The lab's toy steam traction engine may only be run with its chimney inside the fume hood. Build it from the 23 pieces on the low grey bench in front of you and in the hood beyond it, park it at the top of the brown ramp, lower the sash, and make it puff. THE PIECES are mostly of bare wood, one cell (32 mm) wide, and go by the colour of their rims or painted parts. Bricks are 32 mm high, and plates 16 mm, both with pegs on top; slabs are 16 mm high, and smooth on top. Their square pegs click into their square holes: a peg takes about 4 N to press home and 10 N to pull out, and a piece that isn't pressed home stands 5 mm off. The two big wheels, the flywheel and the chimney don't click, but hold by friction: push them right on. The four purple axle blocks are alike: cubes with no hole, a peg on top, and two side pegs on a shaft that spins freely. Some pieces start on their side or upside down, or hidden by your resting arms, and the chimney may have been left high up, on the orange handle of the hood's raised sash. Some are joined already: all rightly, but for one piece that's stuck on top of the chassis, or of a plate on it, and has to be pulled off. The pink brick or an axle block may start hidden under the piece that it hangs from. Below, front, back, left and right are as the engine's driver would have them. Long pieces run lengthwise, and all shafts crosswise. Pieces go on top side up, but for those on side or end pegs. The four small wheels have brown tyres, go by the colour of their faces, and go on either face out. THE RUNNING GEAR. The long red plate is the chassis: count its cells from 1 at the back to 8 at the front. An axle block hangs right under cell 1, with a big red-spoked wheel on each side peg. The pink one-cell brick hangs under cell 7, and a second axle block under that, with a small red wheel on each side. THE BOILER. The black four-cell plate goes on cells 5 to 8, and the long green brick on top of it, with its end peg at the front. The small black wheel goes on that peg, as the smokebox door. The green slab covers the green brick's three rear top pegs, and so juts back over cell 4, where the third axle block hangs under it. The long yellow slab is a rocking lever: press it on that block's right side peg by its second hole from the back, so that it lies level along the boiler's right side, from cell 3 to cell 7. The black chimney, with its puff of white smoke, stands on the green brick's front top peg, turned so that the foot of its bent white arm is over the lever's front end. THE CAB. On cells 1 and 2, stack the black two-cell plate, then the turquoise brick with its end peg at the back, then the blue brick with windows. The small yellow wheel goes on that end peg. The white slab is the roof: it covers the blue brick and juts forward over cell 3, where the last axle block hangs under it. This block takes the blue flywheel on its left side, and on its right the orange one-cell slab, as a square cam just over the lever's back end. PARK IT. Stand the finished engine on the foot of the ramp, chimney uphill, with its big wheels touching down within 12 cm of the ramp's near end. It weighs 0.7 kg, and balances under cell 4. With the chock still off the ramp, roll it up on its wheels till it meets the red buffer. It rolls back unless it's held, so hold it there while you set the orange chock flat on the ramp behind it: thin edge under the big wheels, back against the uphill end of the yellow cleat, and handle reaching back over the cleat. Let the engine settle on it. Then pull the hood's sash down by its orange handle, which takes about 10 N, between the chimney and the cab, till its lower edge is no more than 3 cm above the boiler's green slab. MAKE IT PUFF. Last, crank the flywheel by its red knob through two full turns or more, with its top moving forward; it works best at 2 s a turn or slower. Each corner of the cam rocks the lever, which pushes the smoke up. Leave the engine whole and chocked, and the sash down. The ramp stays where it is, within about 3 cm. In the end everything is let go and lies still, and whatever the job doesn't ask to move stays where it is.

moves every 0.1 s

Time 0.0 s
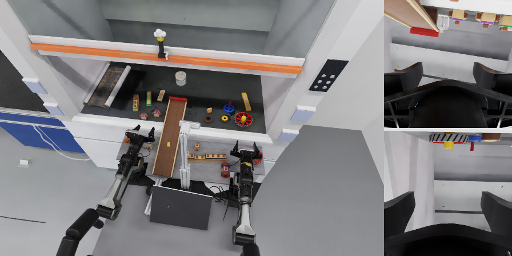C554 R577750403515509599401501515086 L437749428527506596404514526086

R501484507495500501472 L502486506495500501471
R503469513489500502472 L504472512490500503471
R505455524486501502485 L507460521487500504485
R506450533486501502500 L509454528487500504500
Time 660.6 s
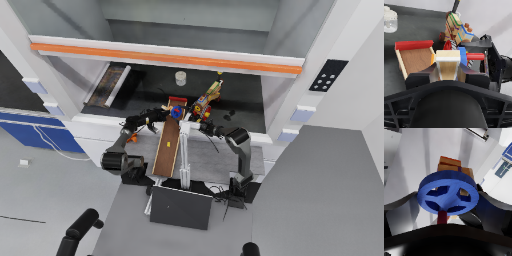C554 R478736446414495551453548426071 L468732445574528562568466435031

R501519508495502497490 L522489475500514495490
R501519508495502497490 L522489475500514495490
R501519508496502497490 L522489475500514495490
R501515506496501498490 L517492481500511496490
R501512505497501499490 L513495485500508497490
R501510505 L511496488500507498490
R501509504498501499490 L509497490500506498490
R501508504 L507498492500504499490
R501507504498500499490 L506499494500503499490
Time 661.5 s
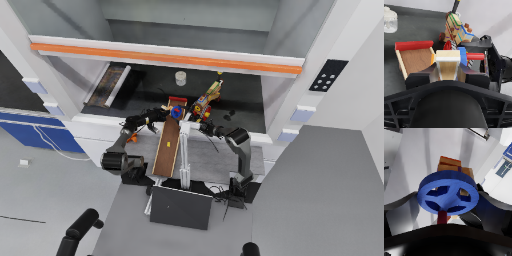C554 R478736446415495552452547426071 L468732445574528562568466434031

R501505503499500500490 L504500496500502500490
R501504503 L502501498500501500490
R501504503 L501501498
R501503502 L501502499500500501490
R501502502 L500502500
R501503502 L500502500
R501503502 L500502499
R501503502 L500502499
R501503502 L500502499
R501503502
R501502502
R501502502
R501503502
R501502502
R501502502
R501502502
R501502502
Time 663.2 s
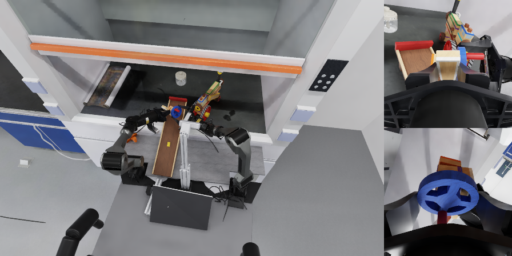C554 R478736446414495552452546425071 L468732445574528562568466435031

R501501502
hold
hold
hold
hold
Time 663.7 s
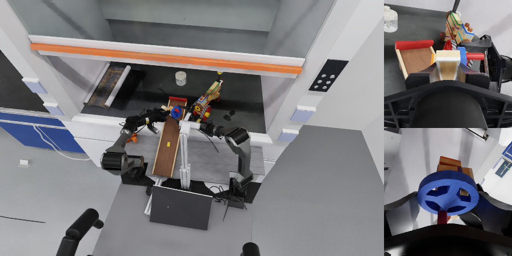C554 R478736446414495551453547425071 L468733445573528562568466435031

R501500501501500501515
R501500501501500501515
R500499500501500501511
R494489491503497502500 L495503507499497501490
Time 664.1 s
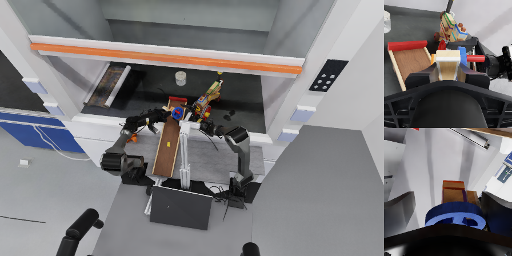C554 R480740450416499554451545426085 L470731443576527559565466432031

R493486489504496503500 L493504508499496501490
R493487489503497503500 L493504508499496501490
R501485483503497502500 L494503507499496501490
R511486478502497501500 L496503506499497501490
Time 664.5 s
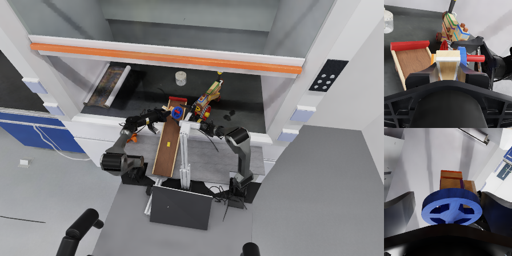C554 R480737447415496553452546425085 L469732444575527560566466433031

R523491475 L498503504
R533496476502499499500 L499502502
R531500481
R527489492506502499500 L503499498503504504490
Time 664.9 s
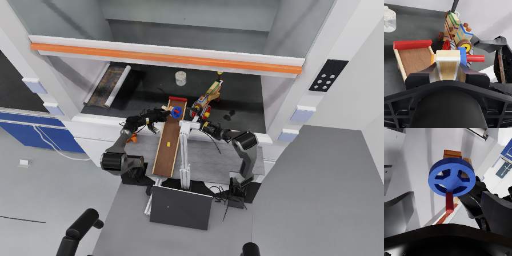C554 R489734440415495552452548427085 L469732445574528561567466434031

R524477501511503500500 L507499495505508508490
R519477505512503499500 L508498494506509509490
R518475507514504498500 L510498491507511510490
R517471510515505498500 L513498488507514511490
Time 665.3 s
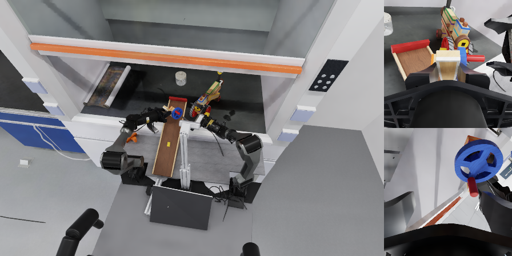C554 R496725441417487554449558436085 L470732444576532557564476427031

R514473510513505498500 L512498488506513510490
R517472512515507497500 L511499487507514511490
R520472515516508496500 L511500487508516512490
R516481513512507496500 L508500490506513510490
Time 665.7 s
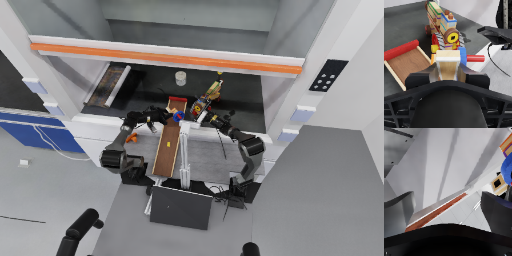C554 R501714444420479557447569451085 L473732440580538547555489417031

R519487517512508494500 L507501489507513511490
R524491521513510492500 L507501488508514513490
R531497528514513489500 L506503486509516515490
R534502531514515487500 L505504487509517516490
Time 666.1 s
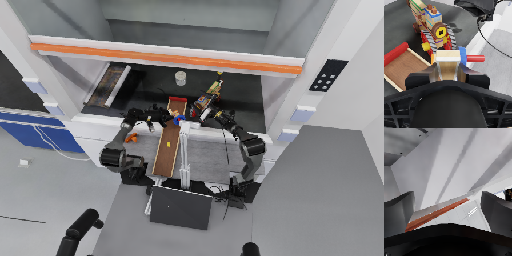C554 R509708450425475561449580470085 L475733436580547537541502409031

R536509532512516486500 L502505488509517516490
R537514533510516486500 L500506489509517517490
R526515526505511490500 L499504493507511512490
R527515525504511490500 L497505494507511512490
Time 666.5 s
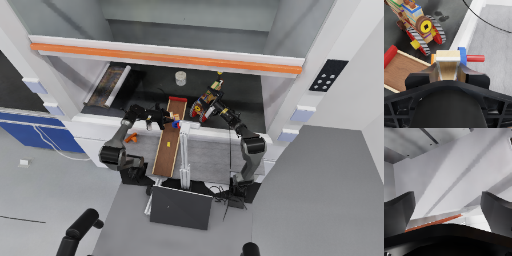C554 R519709457431476568457590488085 L475734432578557526523513404031

R531515527506512488500 L495505495508512513490
R526514523504510490500 L496504497507509511490
R529516523504511490500 L495504499509509512490
R533517524504512489500 L495505500510510513490
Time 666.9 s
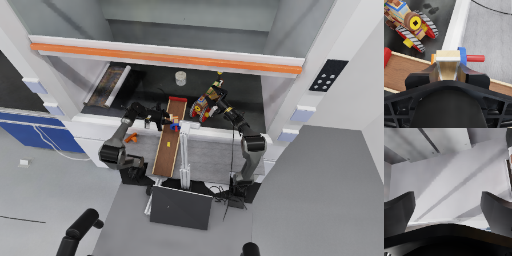C554 R528710463435477573467594500085 L474735430573566520509520402031

R528515521503510490500 L495504502509508511490
R530520522502510490500 L495504503509508510490
R532526523501510489500 L495503505510509511490
R533528523500511489500 L495503506511509511490
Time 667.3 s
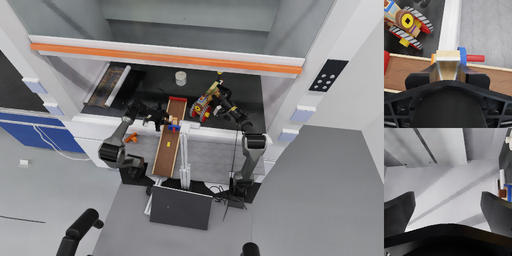C554 R537714468440480578479597509085 L472736429567572518497527404031

R532534521498510490500 L495502507512509511490
R530539520496509491500 L495502508513508511490
R530544519494509492500 L495501509513508511490
R522535514494506495500 L496501509510506508490
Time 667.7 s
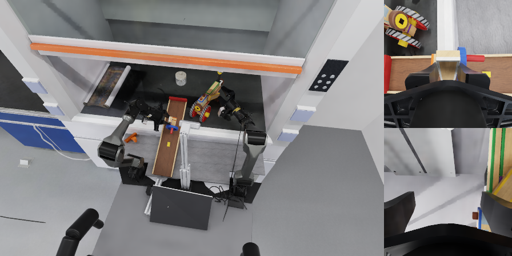C554 R546723473445486583490599510085 L471737429561578518484534407031

R520537511493506495500 L496500511512507509490
R520540510493505496500 L496499511513507510490
R521542510492506495500 L495499512513508510490
R517535507493504497500 L495499511511505508490
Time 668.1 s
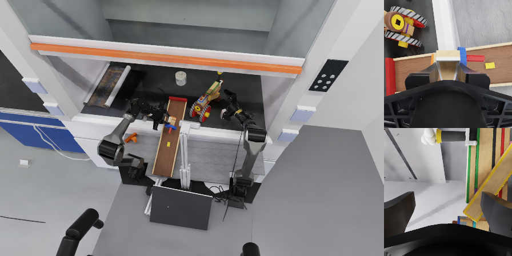C554 R551731475449492585496600506085 L470737430555581519474538411031

R514529505494504497500 L496498512511505507490
R513528504494503498500 L496497512512506507490
R513528504494503498500 L496497513512506508490
R512526504494503498500 L496497512512505507490
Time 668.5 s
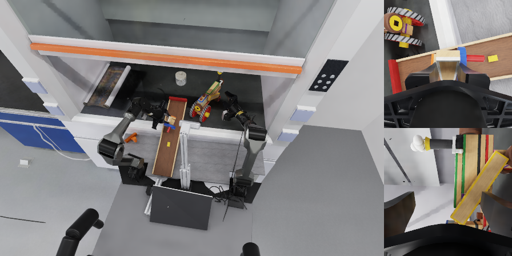C554 R554737476450496587498600503085 L470737431551584520466541415031

R510523503495503498500 L496497511511504506490
R509521502495502499500 L496497512510504505490
R508519502495502499500 L496495514513505507490
R506516502496502500500 L495494516515507509490
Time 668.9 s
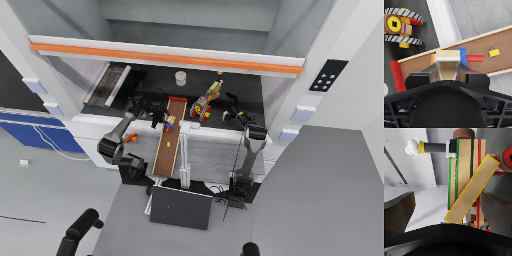C554 R555739476451498587500600502085 L469737432548585521460543419031

R505514502496502500500 L494493517516508511490
R505514501496501500500 L495494516514506508490
R504513501496501500500 L496495513511504505490
R504513501496501500500 L497496512509502503490
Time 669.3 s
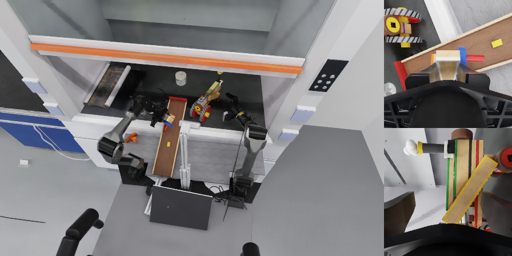C554 R555740476451499587500600502085 L468736434544587524453545424031

R504511501497501500500 L498496511509502502490
R503508501 L498496511509501502490
R502504501 L498496511509501502490
L498496510507500501490
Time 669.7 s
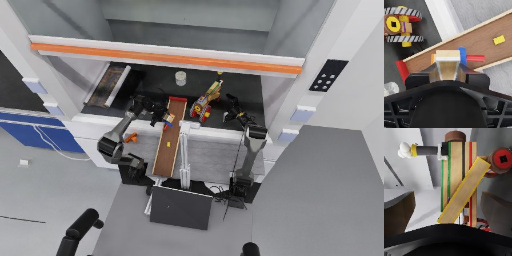C554 R556742476452501588500600499085 L468736435542587526451547426031

L499496507505500501490
L499497504503500500490
L499498502
L500498501
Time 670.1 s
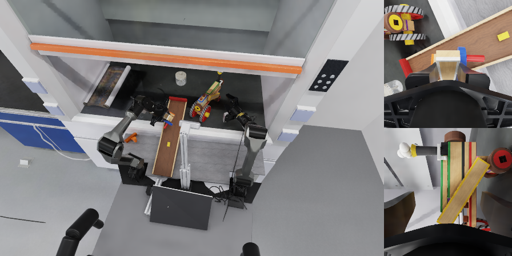C554 R556742476452501588500600499085 L468736436542586529450548428031

hold
hold
L498495505505504505490
R500500500 L496492509510508510490
L496489513514511514490
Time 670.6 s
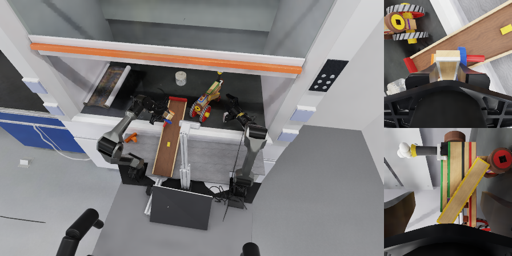C554 R556742476452501588500600499085 L467734438539586533444551434031

L496490514515512515490
L496489516515512516490
L497488518515512517490
L498485519516512517490
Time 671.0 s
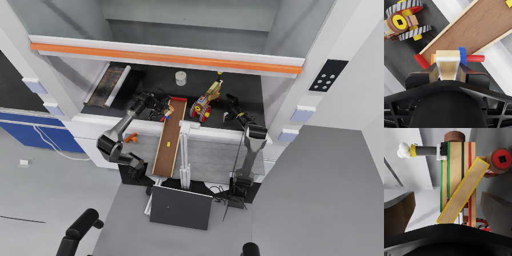C554 R556743476452501588500600499085 L466729442531585543428550452031

L497484519516512517490
L499482521517511517490
L501481523518511517490
L508480527519512516490
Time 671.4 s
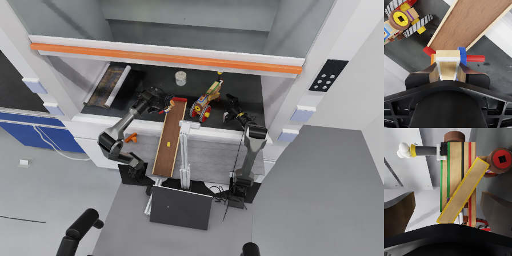C554 R556743476452501588500600499085 L467724447524581553415544470031

L515478531520513515490
L523479534520514512490
L528480535520514510490
L523483528516511508490
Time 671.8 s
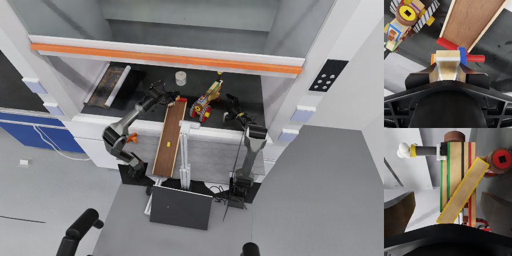C554 R556743476452501588500600499085 L475720456524575562408538490031

L525483527516511507490
L529481527518512507490
L526482525517511506490
L529481524518511506490
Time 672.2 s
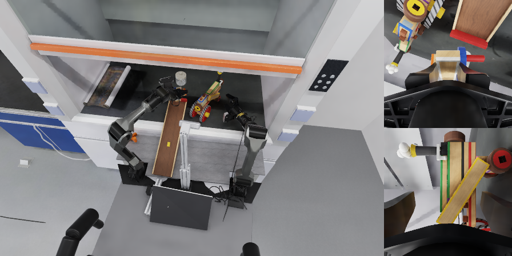C554 R556743476452501588500600499085 L484718463528569567406532506031

L532479524519512506490
L528478521517511505490
L531477519518512505490
L534476518520513505490
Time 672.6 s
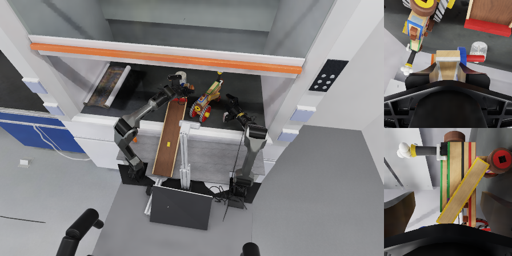C554 R556743476452501588500600499085 L494717469533563571406526521031

L529476515519512504490
L532475514520512504490
L535474513521513505490
L531473511519512504490
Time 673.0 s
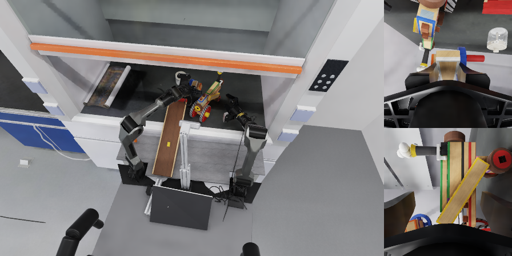C554 R556743476452501588500600499085 L505717474538556574408516536031

L531474508518512504490
L529474506517511503490
L526473505517511502490
L522476504513509503490
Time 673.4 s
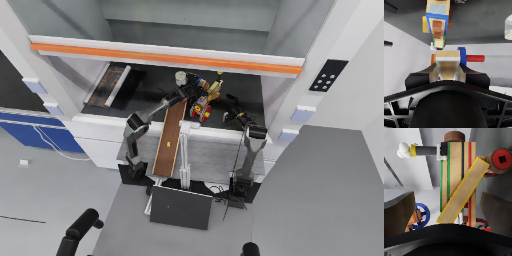C554 R556743476452501588500600499085 L515718476544552574412508547031

L517478503510507503490
L513479501507506502490
L507483499504504502490
L503483498502502501490
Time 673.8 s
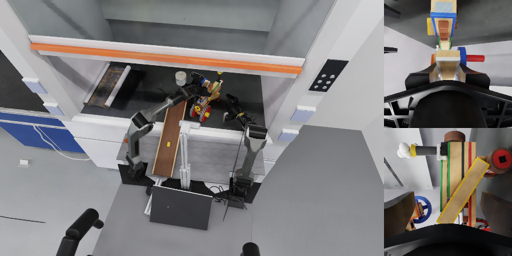C554 R556743476452501588500600499085 L520720478545554571414503552031

L501483498501502501490
L499480498503501500490
L499480499503501500490
L499480500503501500490
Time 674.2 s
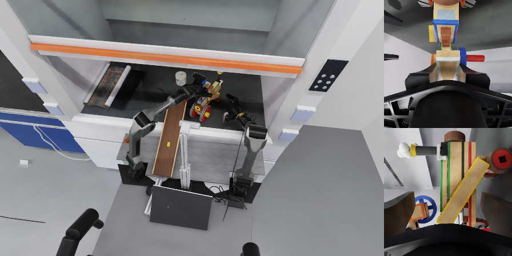C554 R556743476452501588500600499085 L521723478543559568415502552031

L499480499502501500490
L497478499504501499490
L496475499505501498490
L496473500506501497490
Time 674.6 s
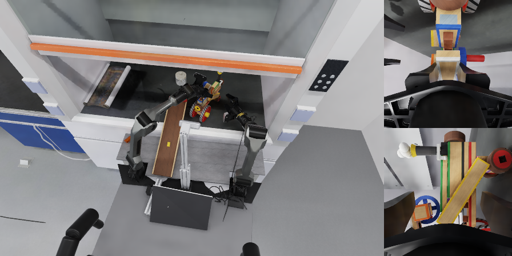C554 R556743476452501588500600499085 L522725477542563566415502553031

L496472501507500496490
L495472501507500496490
L495473501507500496490
L496474501506500497490
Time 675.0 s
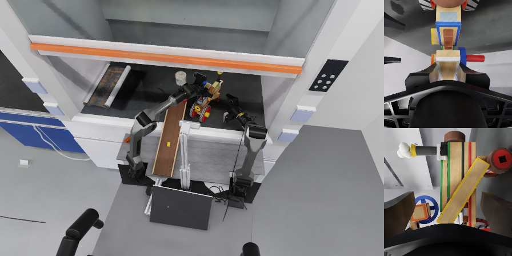C554 R556743476452501588500600499085 L521723477543561567415502553031

L497478500505500497490
L498486500504500498490
L499493500
hold
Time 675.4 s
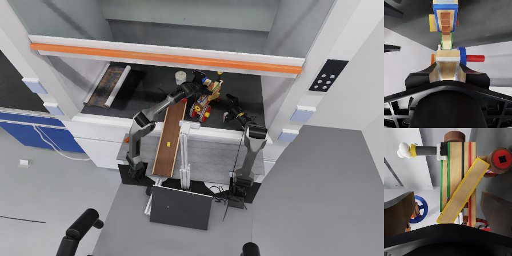C554 R556743476452501588500600499085 L521717477544557569415501553031

L500503500
L500504500
L500504500
L500503500
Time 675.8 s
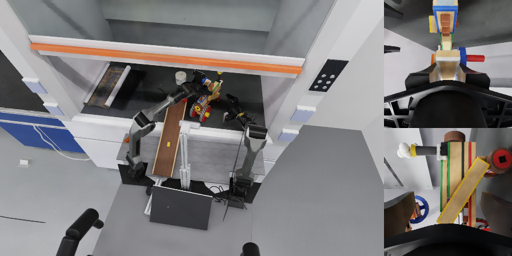C554 R556743476452501588500600499085 L521718477544557569415501553031

hold
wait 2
L500505500497500501490
L500509499495501503490
L500514497492501505490
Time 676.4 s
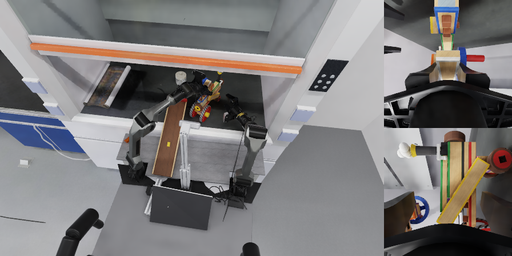C554 R556743476452501588500600499085 L521718477544559568415502553031

L500518497490501506490
L499520497489500507490
L499520497490500506490
L500515497493500505490
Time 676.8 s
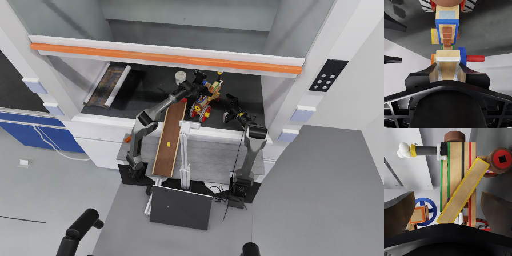C554 R556743476452501588500600499085 L521722476540567563415501553031

L500514497493500504490
L500513497493501504490
L500511497494501503490
L500511496494501503490
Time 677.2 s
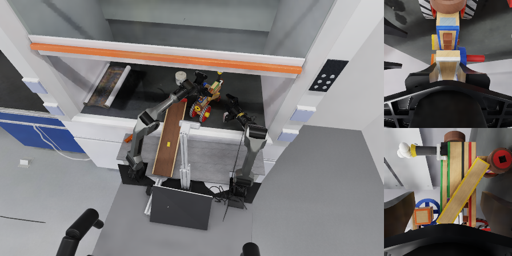C554 R556743476452501588500600499085 L521725476539570560415501553031

L500511496494500503490
L500511496495500503490
L500510496495500503490
L500508497496501502490
